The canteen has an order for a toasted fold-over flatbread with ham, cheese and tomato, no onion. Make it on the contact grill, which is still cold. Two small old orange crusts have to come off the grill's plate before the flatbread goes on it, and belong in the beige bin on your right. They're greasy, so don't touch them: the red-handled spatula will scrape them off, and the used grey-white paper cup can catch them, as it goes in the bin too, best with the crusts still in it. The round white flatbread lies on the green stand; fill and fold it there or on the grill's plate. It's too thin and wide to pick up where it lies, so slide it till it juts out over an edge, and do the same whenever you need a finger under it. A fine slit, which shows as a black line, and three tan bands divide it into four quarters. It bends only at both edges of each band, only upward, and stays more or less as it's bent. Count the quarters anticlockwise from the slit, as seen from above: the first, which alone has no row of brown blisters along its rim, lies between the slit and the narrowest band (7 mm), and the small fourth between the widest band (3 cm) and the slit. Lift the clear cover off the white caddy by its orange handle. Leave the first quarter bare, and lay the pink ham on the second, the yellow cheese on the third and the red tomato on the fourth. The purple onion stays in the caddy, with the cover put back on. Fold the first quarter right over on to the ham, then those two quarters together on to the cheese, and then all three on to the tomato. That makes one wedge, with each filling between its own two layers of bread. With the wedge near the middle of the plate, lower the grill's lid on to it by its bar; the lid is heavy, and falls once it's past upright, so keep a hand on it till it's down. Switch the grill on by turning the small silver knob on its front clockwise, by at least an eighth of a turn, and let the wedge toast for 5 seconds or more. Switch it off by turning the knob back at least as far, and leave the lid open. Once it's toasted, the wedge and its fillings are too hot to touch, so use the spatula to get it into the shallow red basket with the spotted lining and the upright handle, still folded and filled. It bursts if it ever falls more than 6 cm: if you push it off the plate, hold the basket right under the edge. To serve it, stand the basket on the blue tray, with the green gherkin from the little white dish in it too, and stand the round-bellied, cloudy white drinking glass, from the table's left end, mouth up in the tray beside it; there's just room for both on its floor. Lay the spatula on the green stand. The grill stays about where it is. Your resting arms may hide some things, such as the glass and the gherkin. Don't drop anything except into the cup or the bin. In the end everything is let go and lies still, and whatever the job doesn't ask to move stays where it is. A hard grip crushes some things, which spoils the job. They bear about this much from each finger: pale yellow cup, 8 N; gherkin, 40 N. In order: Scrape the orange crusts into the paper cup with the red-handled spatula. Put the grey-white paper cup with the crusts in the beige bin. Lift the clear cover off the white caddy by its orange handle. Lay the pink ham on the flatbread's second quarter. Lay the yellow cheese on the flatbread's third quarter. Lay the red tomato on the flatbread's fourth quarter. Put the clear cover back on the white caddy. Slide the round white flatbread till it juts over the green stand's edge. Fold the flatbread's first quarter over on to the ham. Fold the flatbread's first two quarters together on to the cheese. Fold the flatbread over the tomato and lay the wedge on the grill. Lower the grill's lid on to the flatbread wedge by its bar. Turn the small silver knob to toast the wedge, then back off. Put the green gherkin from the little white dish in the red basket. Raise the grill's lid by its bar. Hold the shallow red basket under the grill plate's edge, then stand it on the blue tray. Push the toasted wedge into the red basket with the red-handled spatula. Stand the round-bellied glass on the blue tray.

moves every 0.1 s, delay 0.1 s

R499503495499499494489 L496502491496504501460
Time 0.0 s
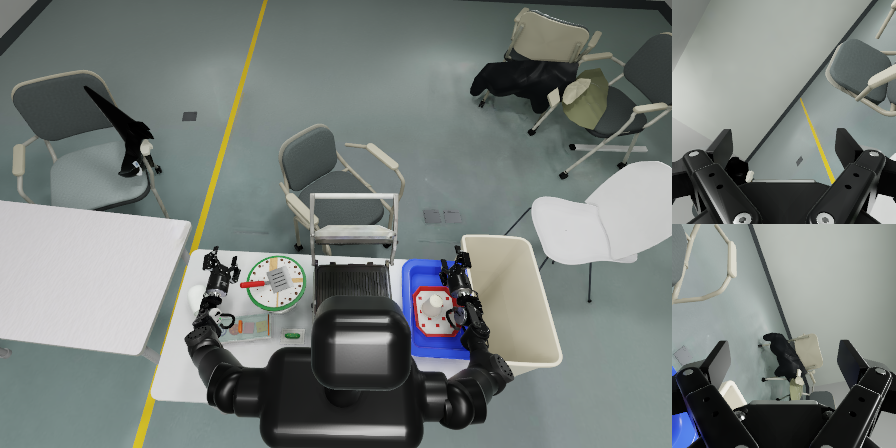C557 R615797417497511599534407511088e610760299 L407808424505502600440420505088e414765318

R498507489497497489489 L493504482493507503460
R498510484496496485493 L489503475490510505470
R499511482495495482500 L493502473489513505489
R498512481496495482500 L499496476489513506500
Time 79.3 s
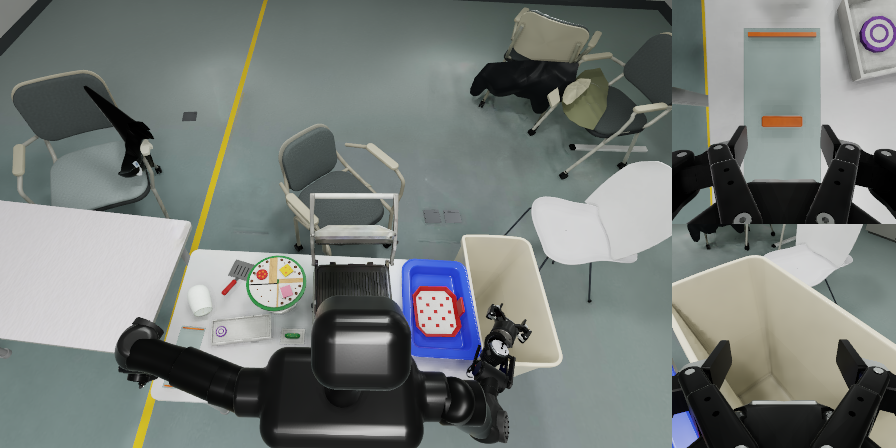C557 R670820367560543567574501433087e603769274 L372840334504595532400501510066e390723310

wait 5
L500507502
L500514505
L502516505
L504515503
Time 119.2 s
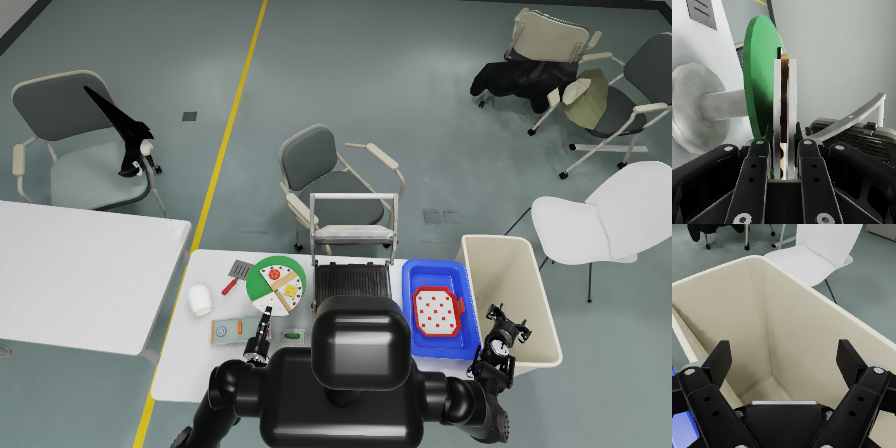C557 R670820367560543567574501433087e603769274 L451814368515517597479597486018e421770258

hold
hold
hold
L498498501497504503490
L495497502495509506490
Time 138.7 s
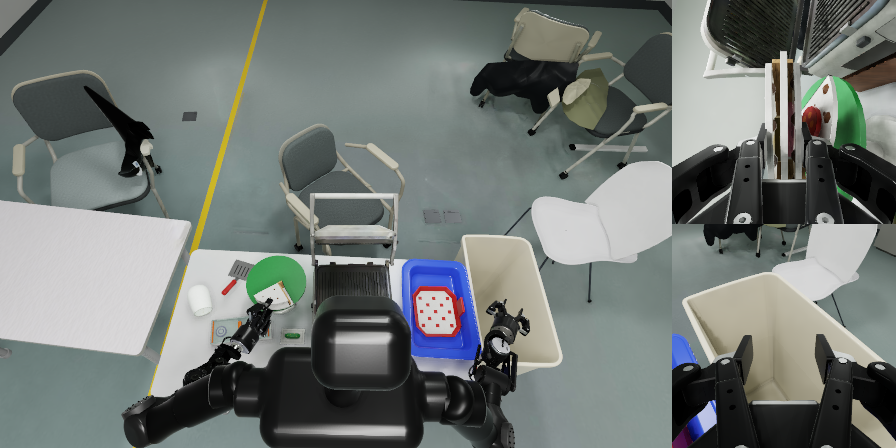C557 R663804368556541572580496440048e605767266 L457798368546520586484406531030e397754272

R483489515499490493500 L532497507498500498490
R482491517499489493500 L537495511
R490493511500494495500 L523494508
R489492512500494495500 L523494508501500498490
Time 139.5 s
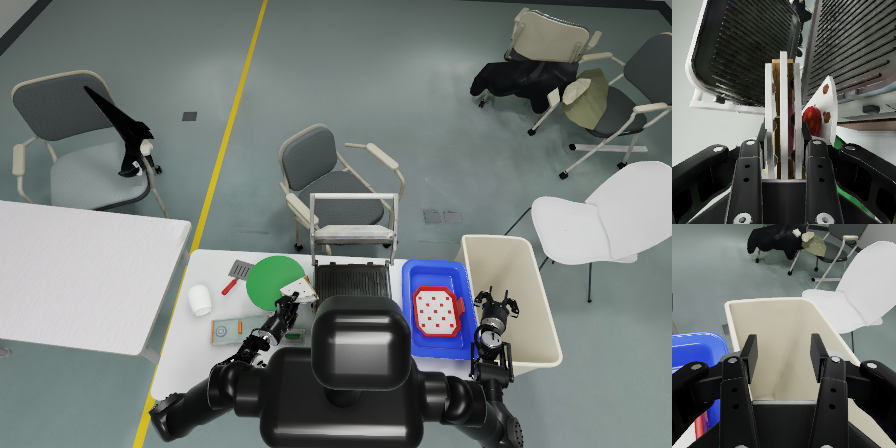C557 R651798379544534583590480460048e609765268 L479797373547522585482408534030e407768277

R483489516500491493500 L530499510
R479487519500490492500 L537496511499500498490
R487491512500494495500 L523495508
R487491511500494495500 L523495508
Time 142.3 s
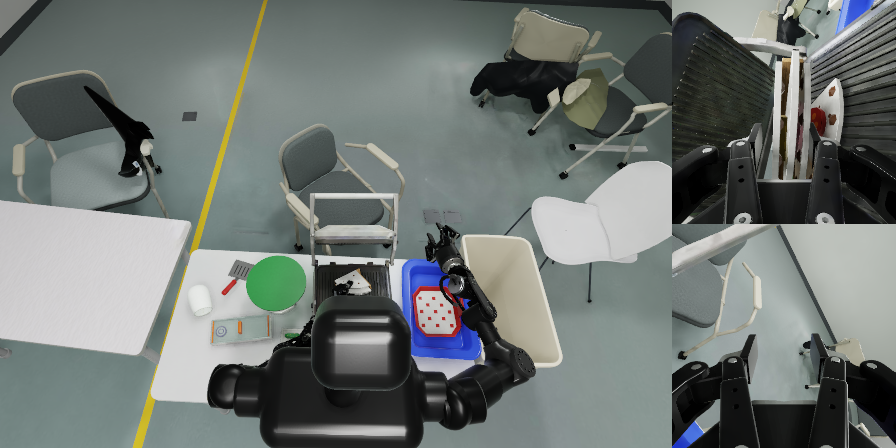C557 R591767423488531594546418533048e618748305 L524803384550526583478411541042e439783298

R473481514500492491500 Le497499505
R473482513499493490500 Le497499506
R471483512499493489500 L499499502
R471481512499493490500
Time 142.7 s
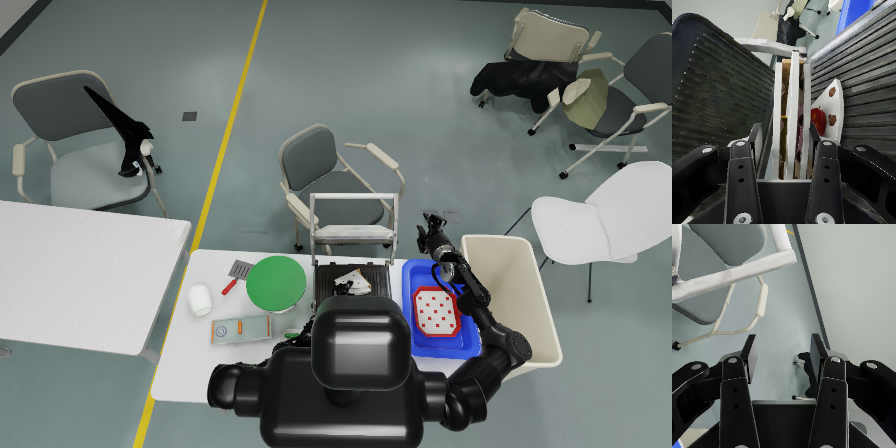C557 R580760428482535592529413539048e615742314 L524803384550525583478411540042e439783298

R471482511498494490500
R472481511499495491500
R475483509500495492500
R480488507499496493500e493480515
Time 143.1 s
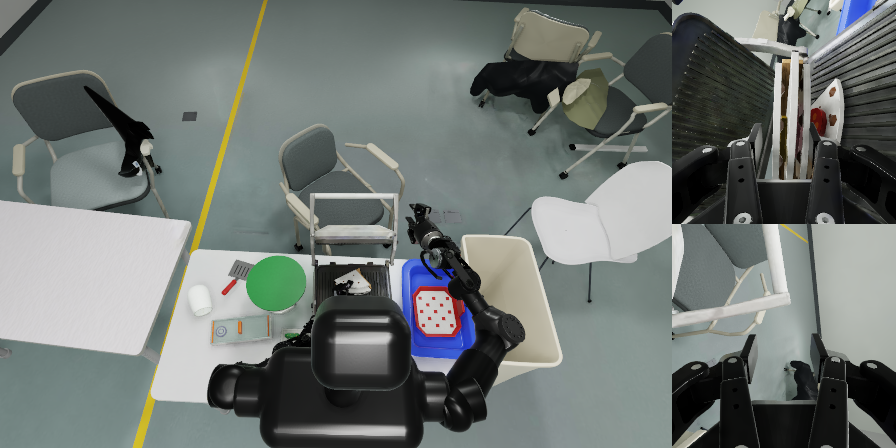C557 R570754433481541589513411543048e611736322 L524803384550525583478411540042e439783299

R488493504499498497500e497483509
R493491504501499497500
R494493504500499496500
R491493503499498497500
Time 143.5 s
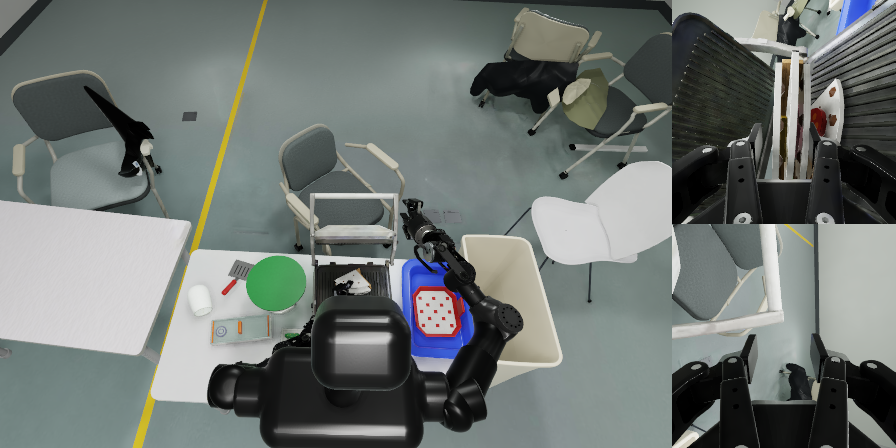C557 R566752434480543588507411545048e609731326 L524803384550525583478411540042e439783299

R491494502500498497500
R493496502
R493497502499499498500e498486505
R494497502e499484505
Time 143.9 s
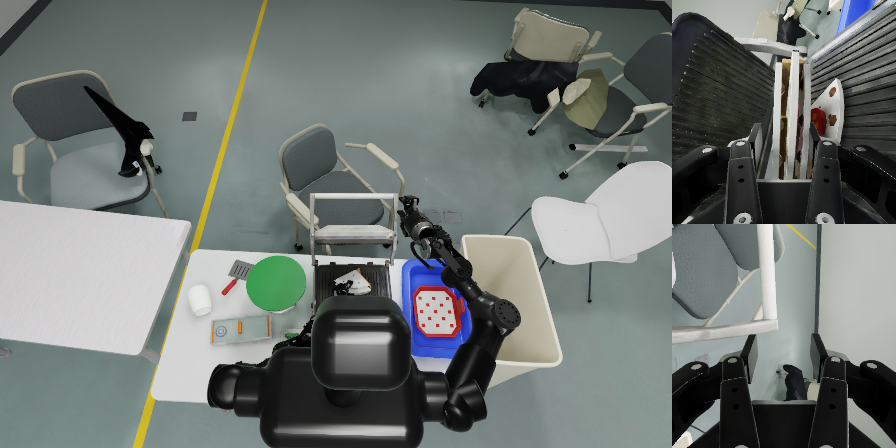C557 R562751435479545587504412547048e608728328 L524803384550525583478411540042e439783299

R498492503501499498500
R498495502500499498500
R498497501
R498498501
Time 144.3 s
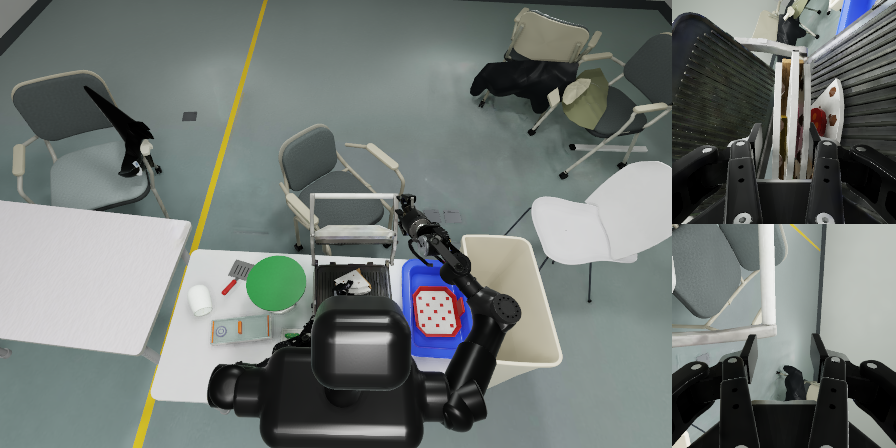C557 R561749436480545587501411546048e607724329 L524803384550525583478411540042e439783299

Re500495501
Re501495500
R502497501
R502498501
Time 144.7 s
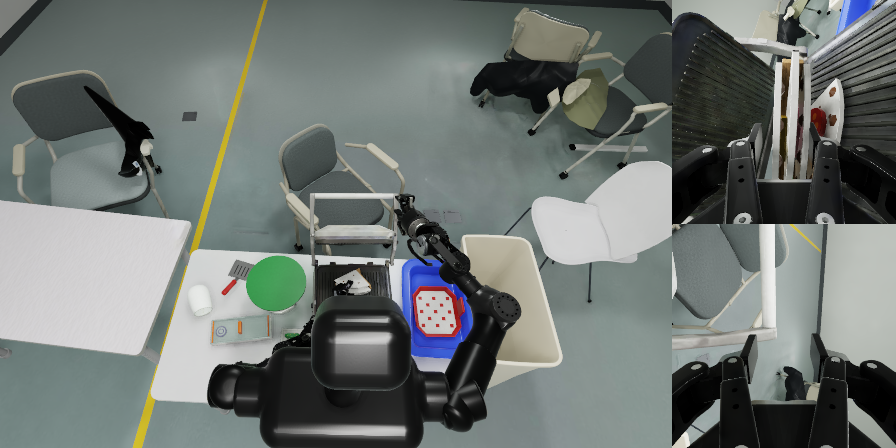C557 R561749436480545587501411546048e607723330 L524803384550525583478411540042e439783299

hold
hold
hold
hold
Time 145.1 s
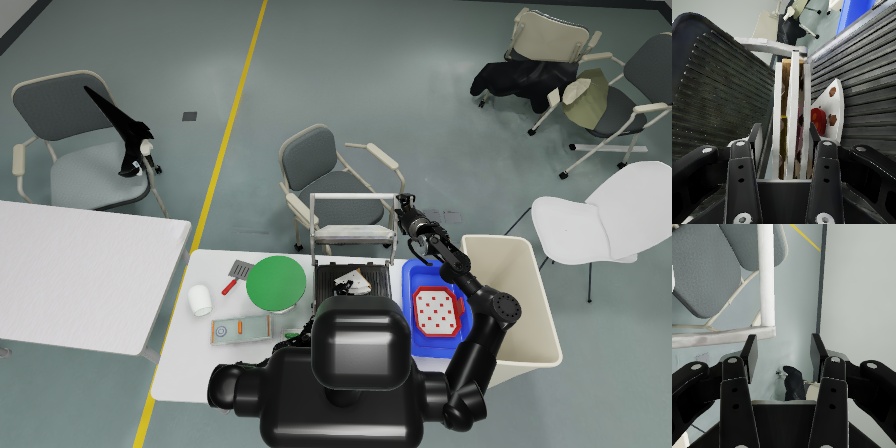C557 R561749436480546587501412547048e607723330 L524803384550525583478411540042e439783299

hold
R490505509 L503498488
R480512518 L506495477
R475513515 L507495478
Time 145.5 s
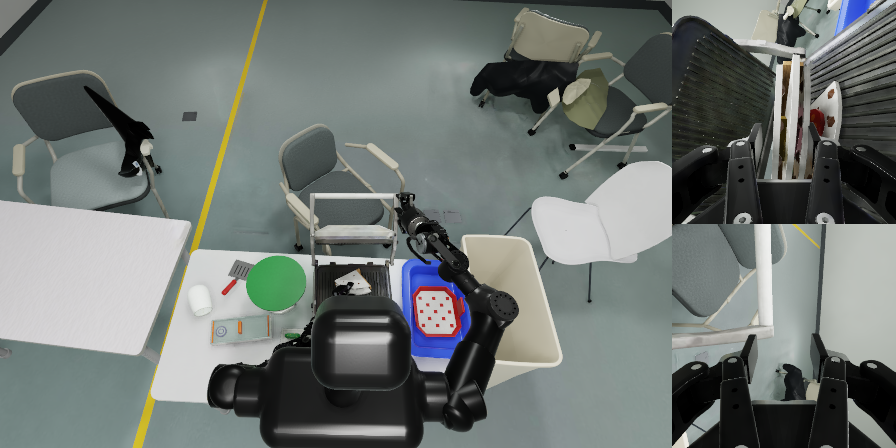C557 R559751440481545587501411546048e603724332 L525802379550526583479411540042e438783297

R479516516 L494492480
R483521521 L483488478
R487516512 L486495485
R490512508 L481501489497501500500e485497481
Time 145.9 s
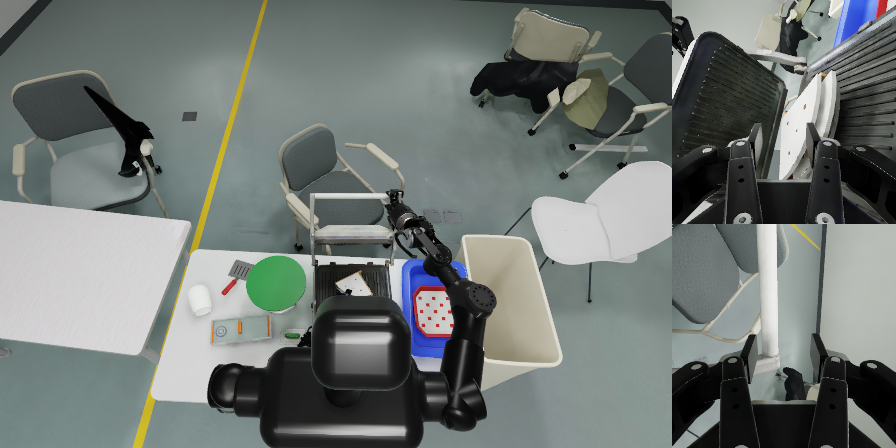C557 R553758447480546587501412547048e593726336 L521798372549525583478411540042e432782291

R494513512 L472499487496502498500e476493476
R493518513 L466500484495502498500
R493511507 L469508479493506496500
R494504501 L474512475492509493500
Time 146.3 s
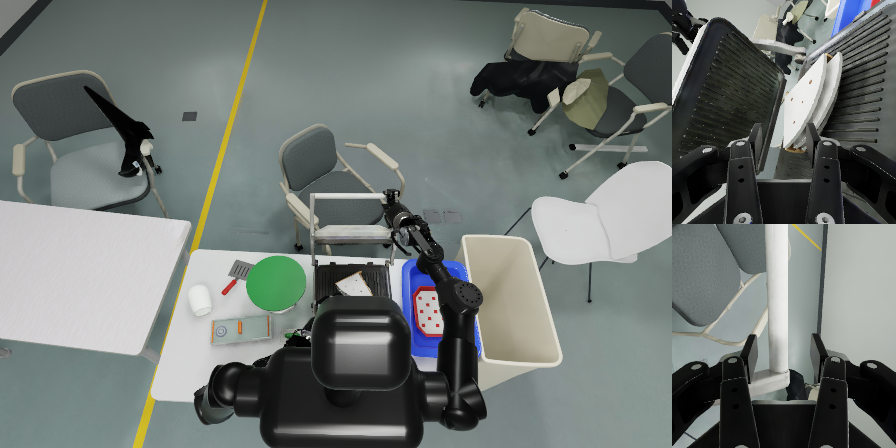C557 R553763451480546587501412547048e587728338 L510797367556527579475415547042e422779284

R497500499 L478512479493506495500
R498500499 L478513481491507495500
L476514479488510493500
L482512487492506498500
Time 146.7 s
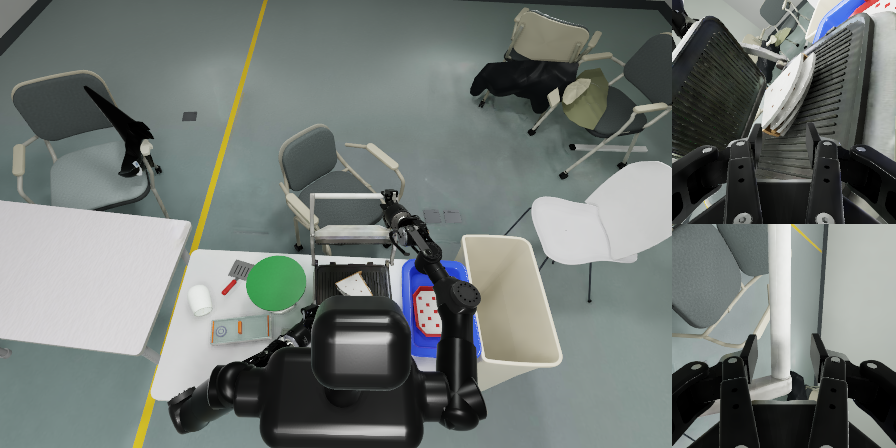C557 R552763451480545587501411547048e586728338 L501801359567530567472426561042e410771280

L482515489491506500500
L480517487486509497500
L473523489484509500500
L474524491483508501500
